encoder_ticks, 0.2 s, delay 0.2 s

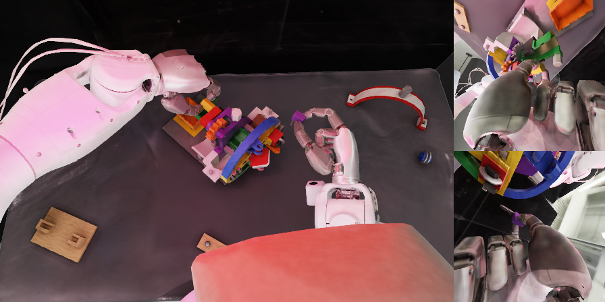R joints 12 -36 49 108 -96 -48 -16, 476 -88 209, 70 71 -9, -71 71 0, 11, tips -43 -84 195, -41 -102 194, -25 -78 97, -5 -81 91, 14 -87 81. L joints 97 -44 -22 78 -99 -2 25, 532 114 189, 6 -24 -97, 75 -63 20, 16, tips -43 82 193, -44 107 194, -27 76 99, -5 79 94, 13 84 84. Camera 175 75 803, 37 -1 -93, -3 -100 0
2189,1637,2604,3279,956,1502,1864,11,-43,-84,195,-41,-102,194,-25,-78,97,-5,-81,91,14,-87,81,3156,1550,1800,2930,921,2022,2330,16,-43,82,193,-44,107,194,-27,76,99,-5,79,94,13,84,84

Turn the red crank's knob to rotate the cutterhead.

2189,1637,2604,3279,956,1502,1864,0,-43,-84,195,-41,-102,194,-25,-78,96,-5,-81,91,14,-87,81,3152,1551,1799,2928,920,2017,2330,5,-44,81,194,-44,107,194,-26,76,99,-5,79,94,13,84,84
